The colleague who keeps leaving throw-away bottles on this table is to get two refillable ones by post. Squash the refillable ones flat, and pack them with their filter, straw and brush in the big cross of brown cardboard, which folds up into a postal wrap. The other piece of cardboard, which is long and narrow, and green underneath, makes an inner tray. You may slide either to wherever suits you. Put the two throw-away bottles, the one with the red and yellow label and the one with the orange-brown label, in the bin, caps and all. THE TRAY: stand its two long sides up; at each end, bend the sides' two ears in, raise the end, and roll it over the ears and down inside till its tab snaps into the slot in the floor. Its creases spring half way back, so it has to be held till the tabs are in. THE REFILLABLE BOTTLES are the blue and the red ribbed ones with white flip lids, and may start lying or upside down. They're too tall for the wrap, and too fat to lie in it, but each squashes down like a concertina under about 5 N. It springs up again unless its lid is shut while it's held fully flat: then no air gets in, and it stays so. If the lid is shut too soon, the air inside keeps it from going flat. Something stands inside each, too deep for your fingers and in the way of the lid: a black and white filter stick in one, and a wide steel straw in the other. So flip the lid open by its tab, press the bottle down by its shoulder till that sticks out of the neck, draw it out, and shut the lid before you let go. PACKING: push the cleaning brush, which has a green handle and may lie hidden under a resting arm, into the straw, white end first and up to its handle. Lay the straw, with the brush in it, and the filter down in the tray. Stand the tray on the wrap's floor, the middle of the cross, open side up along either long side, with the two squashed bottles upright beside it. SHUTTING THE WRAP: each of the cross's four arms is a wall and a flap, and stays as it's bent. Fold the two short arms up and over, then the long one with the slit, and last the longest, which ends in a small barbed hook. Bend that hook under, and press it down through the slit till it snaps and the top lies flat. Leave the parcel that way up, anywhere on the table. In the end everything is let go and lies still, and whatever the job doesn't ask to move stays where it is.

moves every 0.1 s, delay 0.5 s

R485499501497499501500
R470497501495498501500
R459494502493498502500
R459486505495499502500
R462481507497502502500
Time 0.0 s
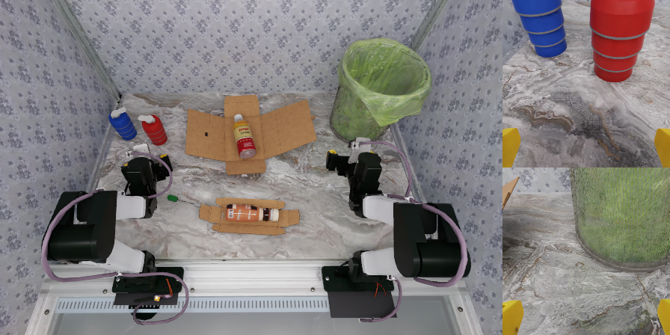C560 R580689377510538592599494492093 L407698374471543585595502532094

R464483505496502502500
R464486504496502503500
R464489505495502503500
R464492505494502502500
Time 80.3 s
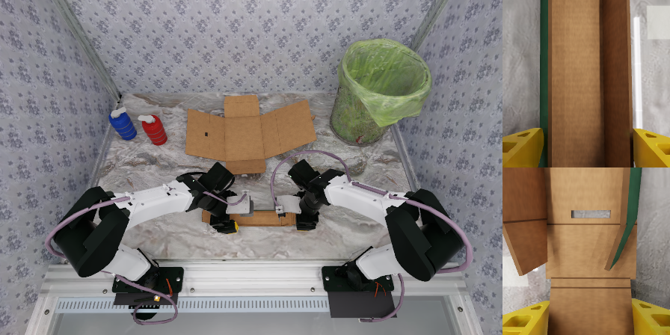C560 R536711328484599501501499600049 L485707326547588496500496400060

R499501497 L502499504
R500501497 L502499503
R500501498 L502499502
R500501498 L502499501
R500501498 L502499501
R500501497
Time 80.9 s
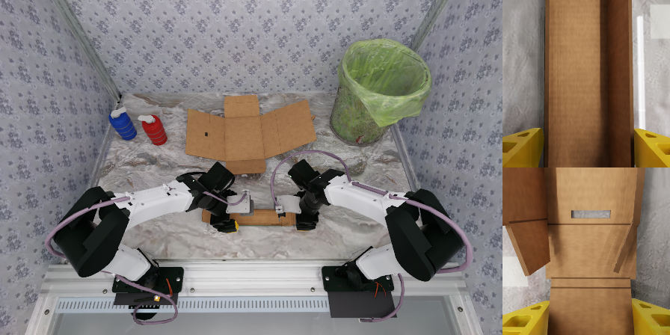C560 R536711328484599502501498600049 L485707327547588498501498400060

R500501498
R500501498
R500501498
R500501498
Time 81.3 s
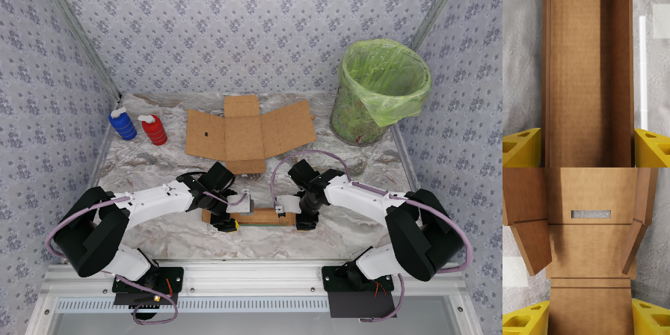C560 R536711328484599502501498600049 L485707327547588500501499400060

R500501498
R500501498
R500501498
R500501498
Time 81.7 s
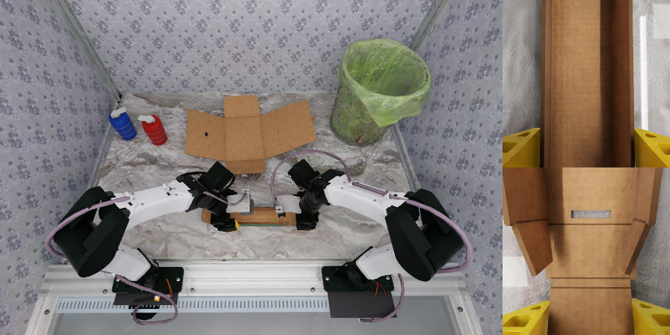C560 R536711328484599502500498600049 L485707328547588500501499400060

R500501498499500500514 L500501498
R500501498499500500507 L500503499
R500501498499500500523 L500509498499501500504
R501501498499501500516 L497516495
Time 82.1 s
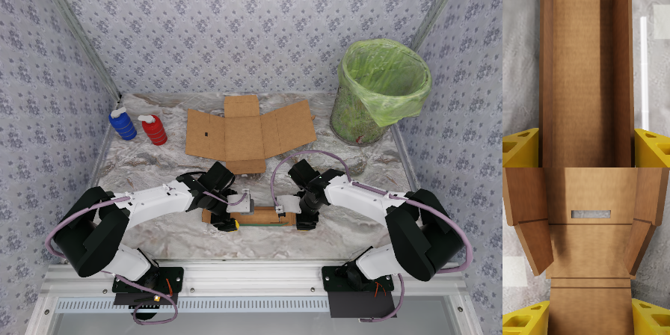C560 R536711328483599502500498600049 L485707328547588500501499400060

R501501498499501500510 L495517493497501502500
R501501499 L494517492497501502500
R502501499 L494516491496501503500
L493517491496501503500
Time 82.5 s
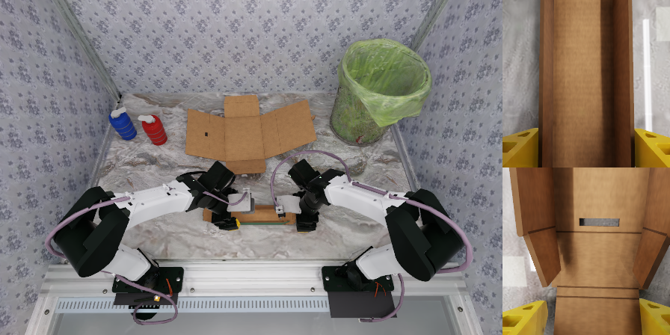C560 R536711328483599501499498600064 L487706329549587502501502400061

L493517490496501503500
L492515489496501503500
L492512489495500504500
L492510490495500504500
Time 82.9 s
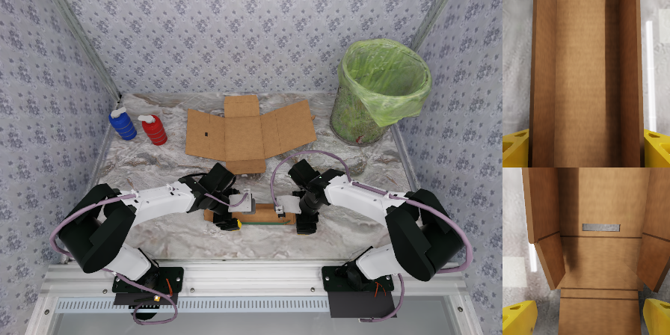C560 R535711328482598501499499600073 L487709330550586503501503400064

L492509490495501504500
L492509490495501504500
L492509489495501504485
L492508490496500504485
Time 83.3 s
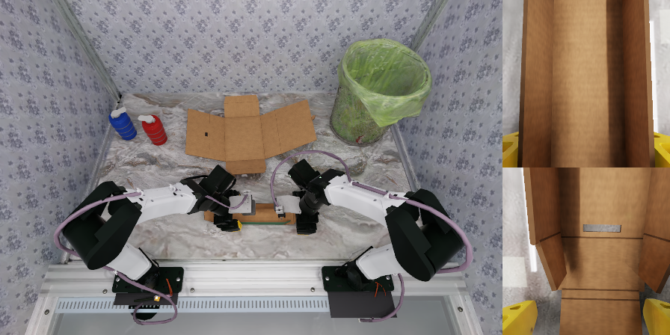C560 R536711327482598501499499600073 L487712330551586503501503400064

L492508491496500504492
L492508491496500504492
L492507491496500504492
L493505492497500504490
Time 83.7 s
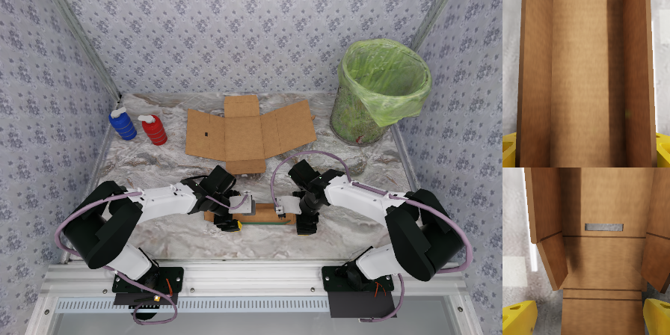C560 R536711327483598501499499600073 L488712330551586503501502400057

L493502492497500504490
L493502492497500504490
L493502493497500503490
L493502493497500504490
L493503493497500504490
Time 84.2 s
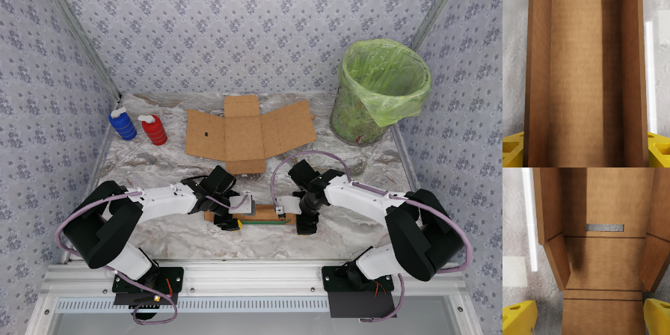C560 R536711327483598501499499600073 L488712330551586503501502400057

L493502492497500503490
L493502493497500504490
L493503493497500504490
L493502493497500503490
L493502493497500503490
L493502493497500503490
L493502493497500503490
L493502493497500503490
L493502493497500503490
L493502493497500503490
R492498502500500502500 L493502493497500503490
R484496504500501504500 L493502493497500503490
R477494506500501507500 L494502493497500503490
R470493508500501509500 L494502493497500503490
R475493510501500508500 L494502493497500503490
R480494510501500506500 L493502493497500503490
R487495508501500504483 L493502493497500503490
R489496507500500503483 L493502493497500503490
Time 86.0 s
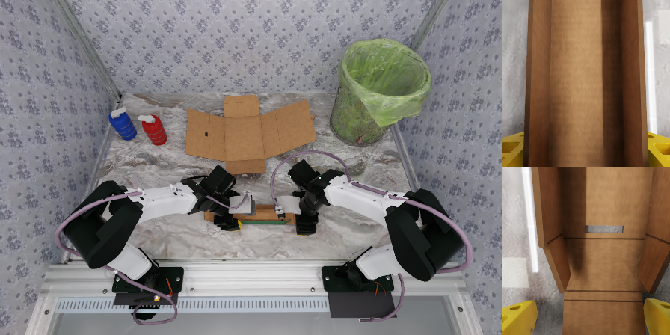C560 R534711327481598501500499600073 L488712330551586503501502400057

R489496507500499502491 L493502493497500503490
R490496507 L494502493497500503490
R492497505 L494502493497500503490
R496499502 L493502493497500503490
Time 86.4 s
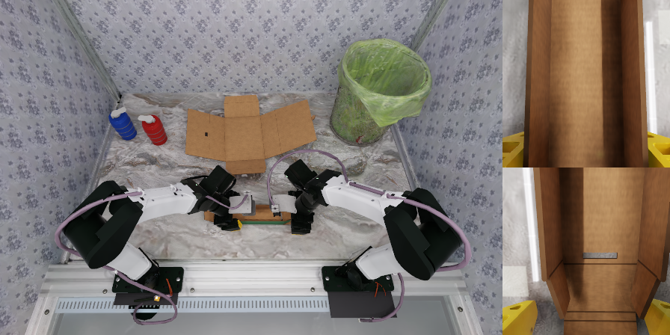C560 R531711328477597501501499600066 L488712330551586503501502400057

R498500500500500501482 L493502493497500503490
R499500500500500500483 L493502493497500503490
R499500501500500500491 L494502493497500503490
L493502493497500503490
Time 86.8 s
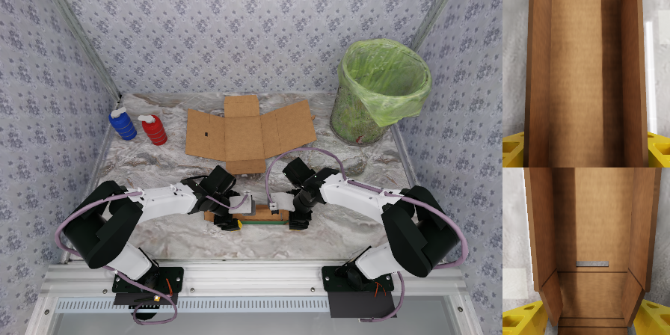C560 R528710329475597501501499600057 L488712330551586503501502400057

L493502493497500503490
L493502493497500503490
R500499500501500500482 L494502493497500503490
R500499500501500500482 L494502493497500503490
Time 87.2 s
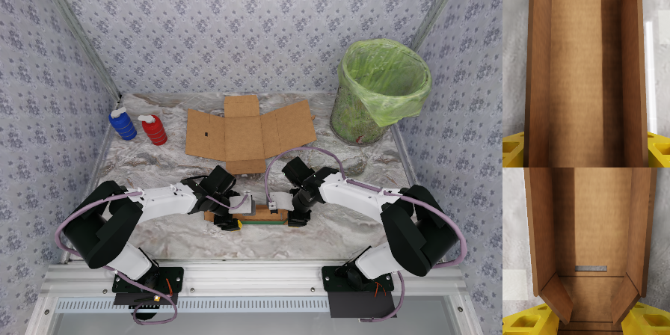C560 R528710329475597501501499600041 L488712330551586503501502400057

R500499500501500500491 L494502493497500503490
L493502493497500503490
L493502493497500503490
L493502493497500503490
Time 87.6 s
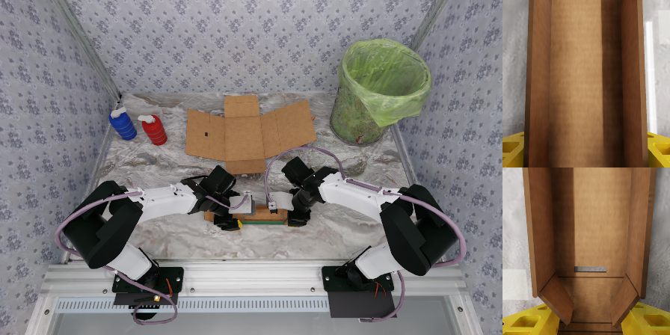C560 R528710329475597501501500600032 L488712330551586503501502400057

R501500501501500500485 L493502493497500503490
R501500501501500500485 L493502493497500503490
R501500500501500500492 L493502493497500503490
L494502493497500503490
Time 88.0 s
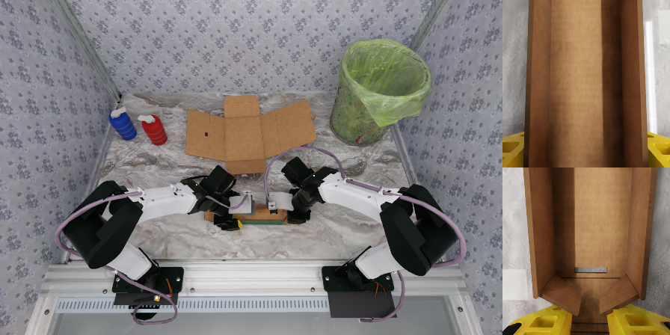C560 R528710329475597501501500600023 L488712330551586503501502400057

L494502493497500503490
L494502493497500503490
L493502493497500503490
L493502493497500503490
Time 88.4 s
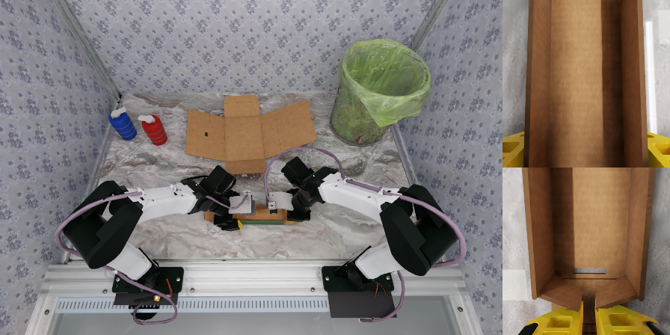C560 R528710329475597501501499600007 L488712330551586503501502400057

R502486500 L493502493497500503490
R503472499 L494502493497500503490
R506471499497506502500 L493502493497500503490
R508474499494512503500 L493502493497500503490
R513486495490518504500 L493502493497500503490
R515493493487522506500 L494502493497500503490
R513494492486524508500 L494502493497500503490
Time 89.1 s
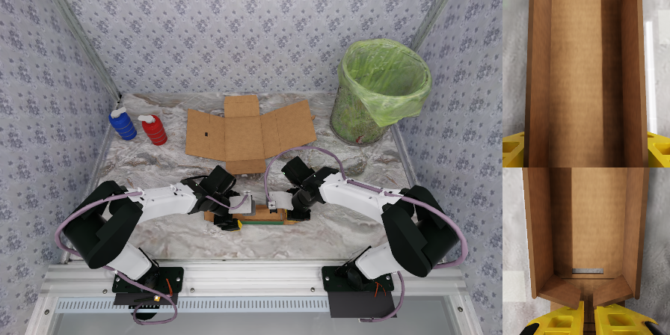C560 R527707330474596503501497600006 L488712330551586503501502400057

R513497490486524509500 L493502493497500503490
R513500487484524509500 L493502493497500503490
R512501487484524509500 L493502493497500503490
R511500489485525510500 L494502493497500503490
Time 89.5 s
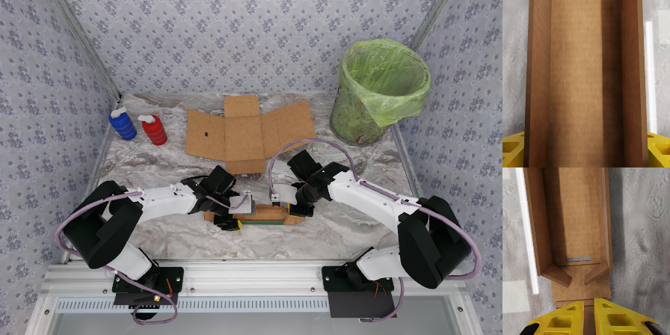C560 R529701332470595506514498599006 L488712330551586503501502400057

R511499489485525510500 L493502493497500503490
R510499490485525511500 L494502493497500503490
R510499491486524511500 L493502493497500503490
R509500490486524511500 L493502493497500503490
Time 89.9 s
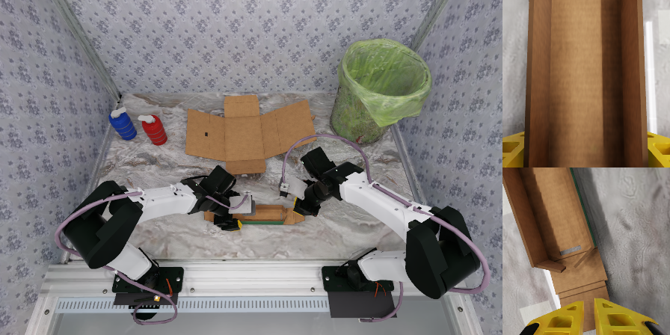C560 R534699332463593507538508592006 L488712330551586503501502400057

R509500492486524511500 L493502493497500503490
R509500493487524512500 L494502493497500503490
R510500494488524512500 L494502493497500503490
R510502494488524512500 L493502493497500503490
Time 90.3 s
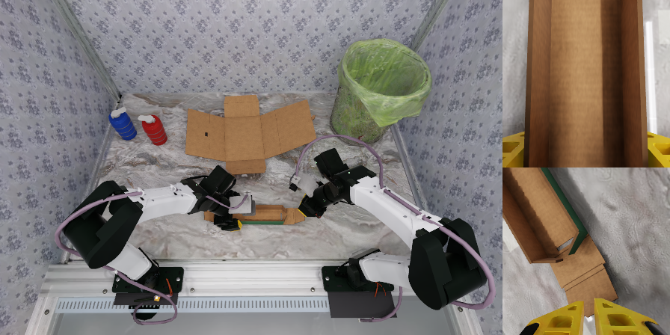C560 R538699331457590509558520579006 L488712330551586503501502400057

R510502496489524513500 L493502493497500503490
R511504497489524513500 L493502493497500503490
R512505497490524513500 L494502493497500503490
R511505498490523513494 L494502493497500503490
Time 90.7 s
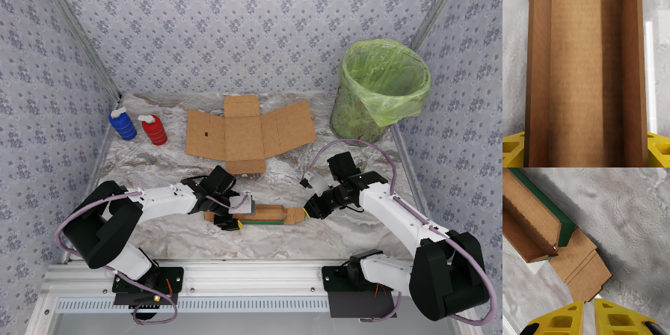C560 R542699329452587511574533559006 L488712330551586503501502400057

R511505498491523513494 L493502493497500503490
R506503499493516510500 L493502494497500503490
R501501499496509508500 L493502493497500503490
R495504500498503506500 L494502493497500503490
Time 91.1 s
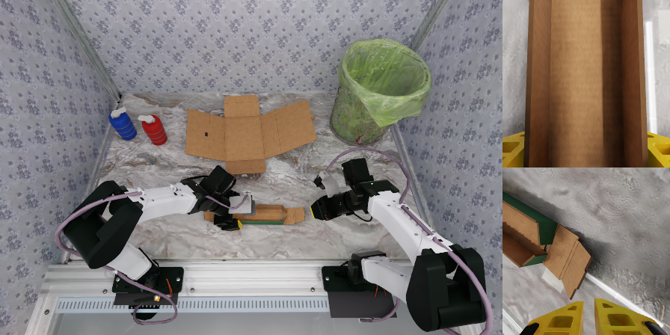C560 R547700328448584517583544535006 L488712330551586503501502400057

R494508499498501505500 L494502493497500503490
R494511498498501504500 L493502493497500503490
R495509499498500504500 L493502493497500503490
R494509498498500504500 L493502493497500503490
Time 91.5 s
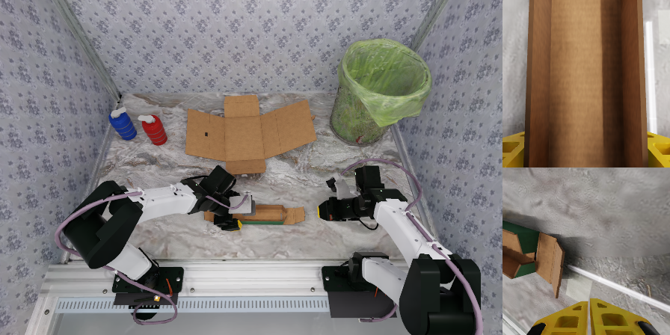C560 R551702328446582522584551516000 L488712330551586503501502400057

R495510498498500503500 L494502493497500503490
R494512497497499503500 L494502493497500503490
R494512498497499503500 L494502493497500503490
R495511498497500503500 L493502493497500503490
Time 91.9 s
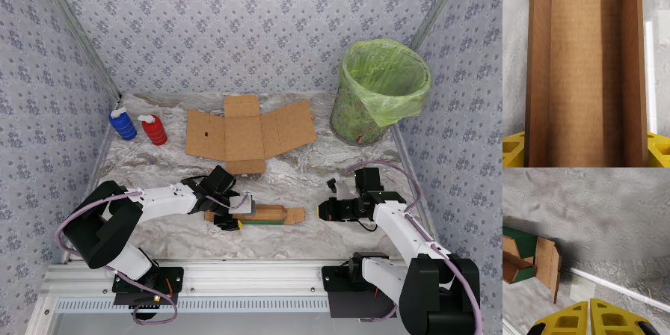C560 R550704328446581523584552515000 L488712330551586503501502400057

R496508498498500503500 L493502494497500503490
R497506498498500503500 L493502493497500503490
R497504498498499503500 L494502493497500503490
R497504497497499503500 L494502493497500503490
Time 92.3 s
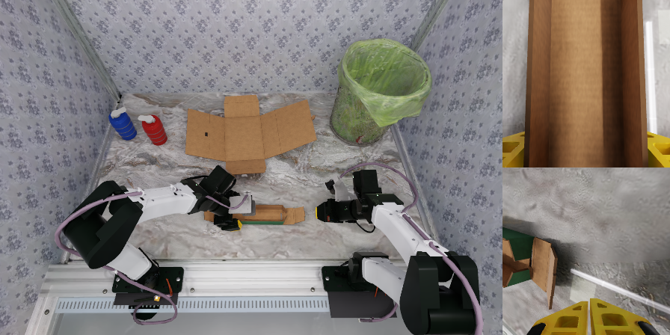C560 R549706328446581523584552515000 L488712330551586503501502400057

R497504496497499503500 L493502493497500503490
R497504496497499503500 L493502493497500503490
R497503496497500502500 L493502493497500503490
R498502497 L494502493497500503490
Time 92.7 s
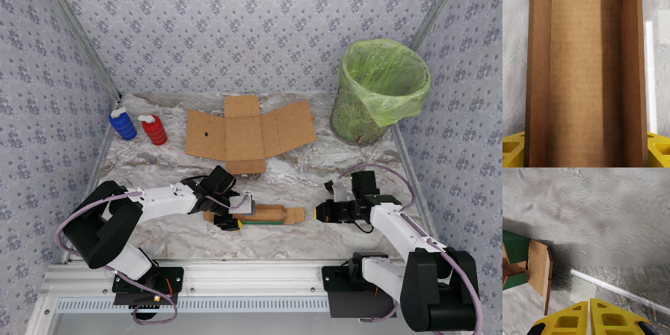C560 R549707329445580525584552515000 L488712330551586503501502400057

R499501498 L493503493497500503490
L494502493497500503490
L493502493497500503490
L494502493497500503490
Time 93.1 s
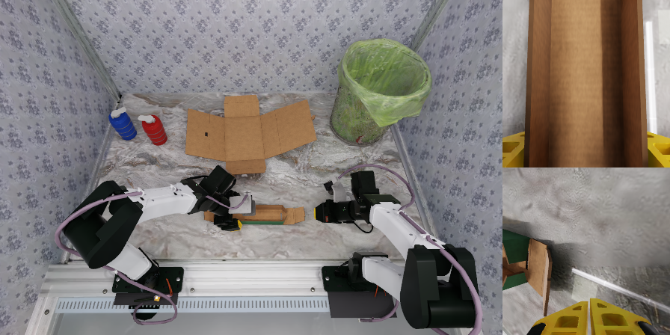C560 R549708328444580523583554514000 L488712330551586503501502400057

R500503500 L493502494497500503490
R499506500 L493502493497500503490
R499507500 L494502493497500503490
R498507501 L494502493497500503490
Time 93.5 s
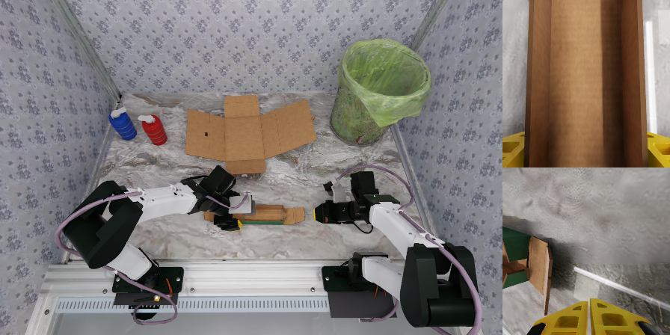C560 R548708328444580522583555514000 L488712330551586503501502400057

R498507502 L493502493497500503490
R498507502 L493502494497500503490
R499507502 L493502493497500503490
R499507503 L494502493497500503490
R500506504 L494502493497500503490
R500507503 L494502493497500503490
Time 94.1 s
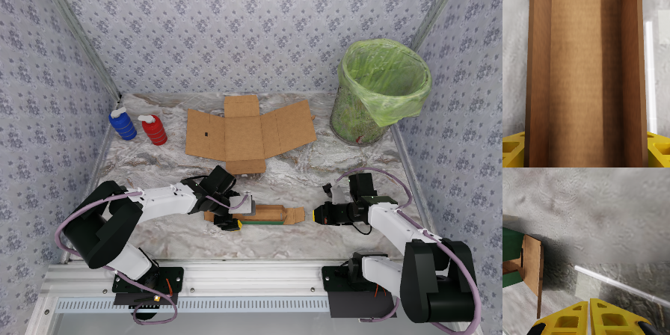C560 R548711327443580521582555513000 L488712330551586503501502400057

R501508502 L493502493497500503490
R501509500 L493502493497500503490
R500500500500500500500 L493502493497500503490
R500500500500500500500 L494502493497500503490
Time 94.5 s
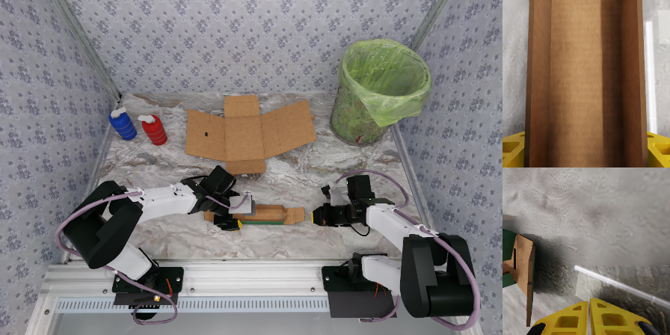C560 R547713327443579521582556513000 L488712330551586503501502400057

L494502493497500503490
L493502493497500503490
R500499497499500497500 L493502494497500503490
R499497495498499495500 L493502493497500503490
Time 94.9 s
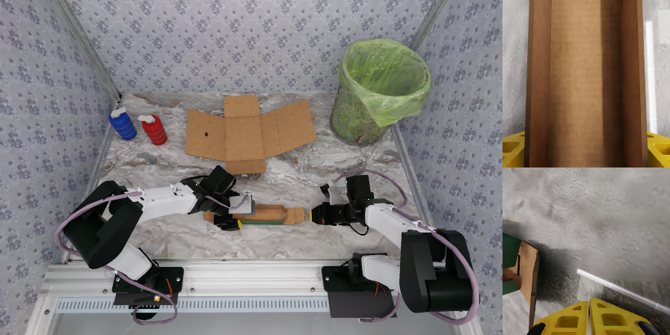C560 R546713329441577523580558515000 L488712330551586503501502400057

R492497495498499496500 L494502493497500503490
R488497498499500497500 L494502493497500503490
R487494501500501499514 L493502493497500503490
R488491506501502500506 L493502494497500503490
R492484509503503501500 L493502493497500503490
R494480509503502501500 L494502493497500503490
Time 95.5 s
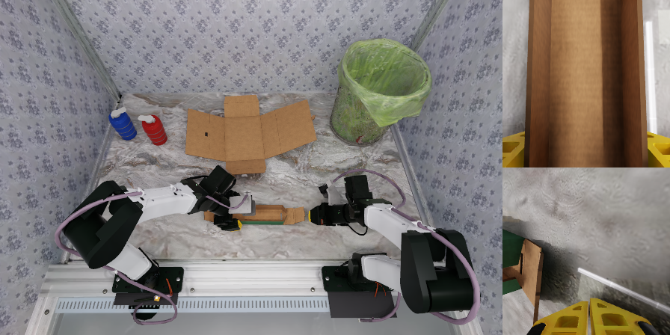C560 R544713327440578520580558516000 L488712330551586503501502400057

R491476511504502500511 L494502493497500503490
R486475511504501500511 L494502493497500503490
R482480511503501499515 L493502493497500503490
R482486511503503498509 L493502493497500503490
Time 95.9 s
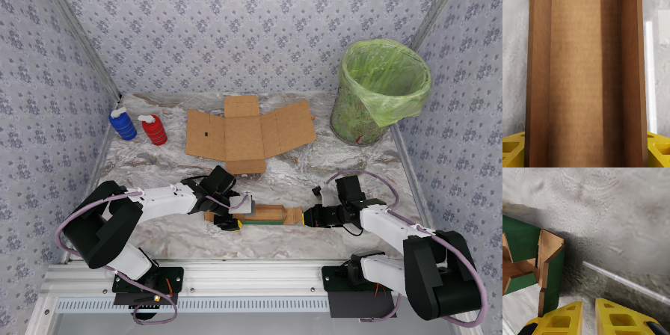C560 R539712325438577516579560515002 L488712330551586503501502400057

R481490512504504497510 L493502494497500503490
R480490516505505496506 L494502493497500503490
R478490519506506495506 L494502493497500503490
R477491521507506494500 L494502493497500503490
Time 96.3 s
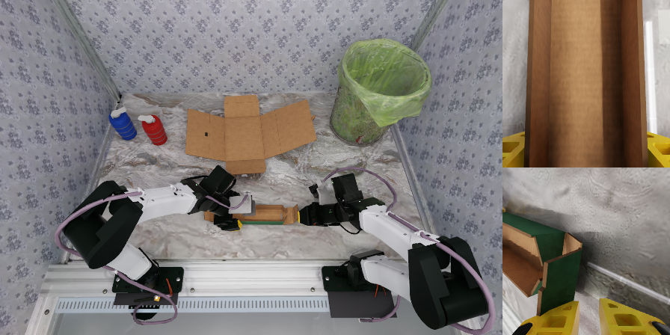C560 R535707325436575516577562517017 L488712330551586503501502400057

R479493521507508489500 L493502494497500503490
R481493522508509486500 L494502494497500503490
R482489521508507490500 L496502495497499502490
R484490520508507489500 L499502494497499501490
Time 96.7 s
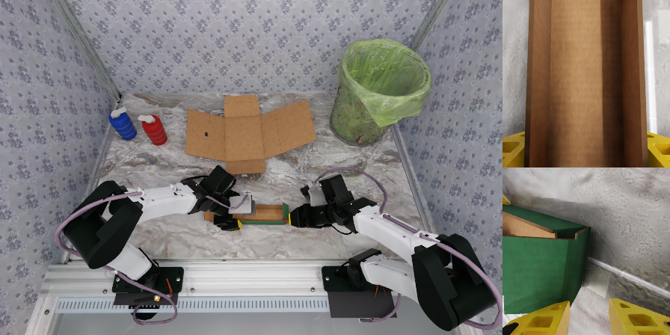C560 R529708323439578513579560516027 L487712330551586503501502400057

R485491518508506486500 L502502494
R484493518508506483500 L502502494
R484495517508506482500 L503502494
R484498516508507482490 L504502494
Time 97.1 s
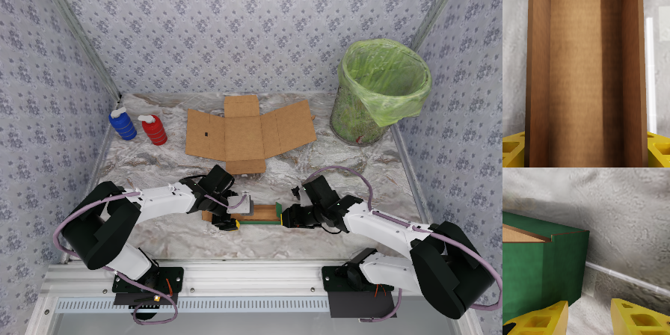C560 R526710324453587515588546512029 L485712330549587503501502400057

R484500516508507482490 L504502494
R487504516508508481482 L505502494
R491507516508508481487 L505502494
R492507516508507487500 L504502494
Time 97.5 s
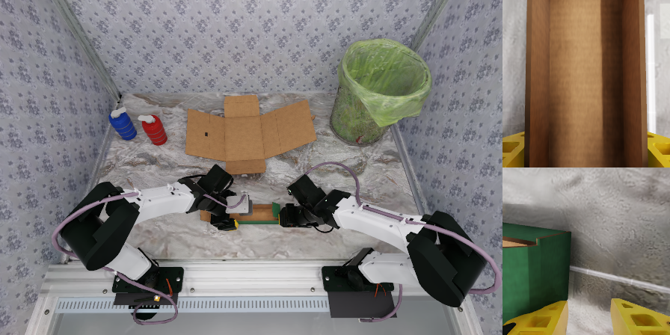C560 R527709324474595518597525508029 L484712330548588503502502400057

R500500500500500500500 L504502494
R500500500500500500505 L504502494
R499499500500499504505 L504502494
R497498501501498502505 L505502494
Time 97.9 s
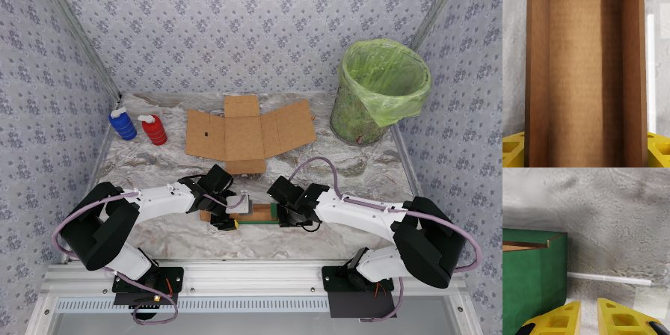C560 R526709324495598519600504505001 L484712330548588503502502400057

R497497502 L504502494
R497497502 L504502494
R503497502 L505502494
R509498502 L504502494
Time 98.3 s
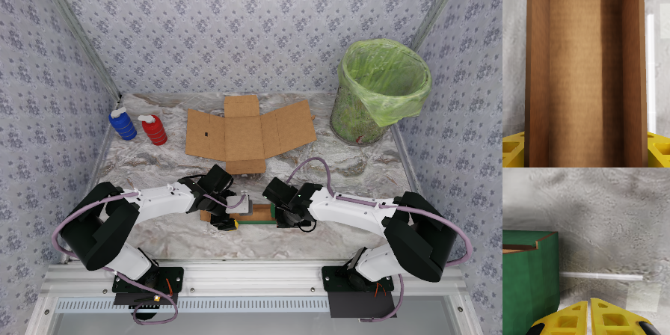C560 R527710323498598517600501503001 L484712330548588503502502400057

R512496506503498509500 L504502494
R513494510505497514500 L504502494
R511490514508496518500 L504502494
R505489516509495520500 L505502494
R500490513508494515500 L505502494
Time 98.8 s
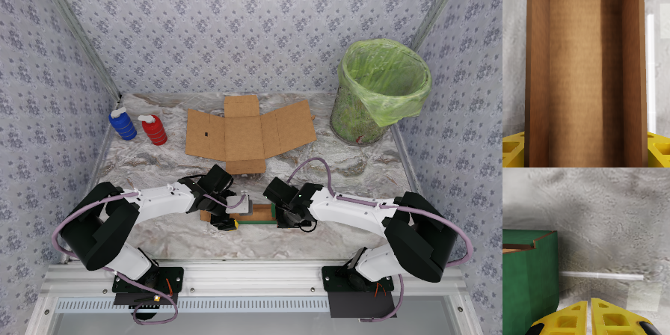C560 R527710323497598517600503504002 L484712330548588503502502400057

R499490512507494516500 L504502494
R499490510507493517500 L505502494
R500491509506494514500 L504502494
R499490507506493515505 L504502494
